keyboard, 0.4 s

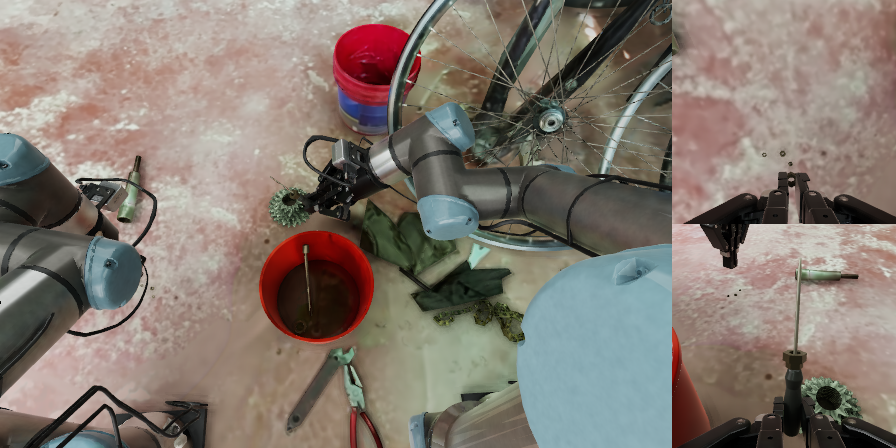R -34 655 350, -70 71 -4, -5 1 100, 17. L -363 680 210, 7 99 -15, 94 -12 -31, 10. Camera 765, 2 91 42, 100 -2 0

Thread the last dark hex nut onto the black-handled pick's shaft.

R> x17 L> d51 r27 w38 i1 q5 l6 x10
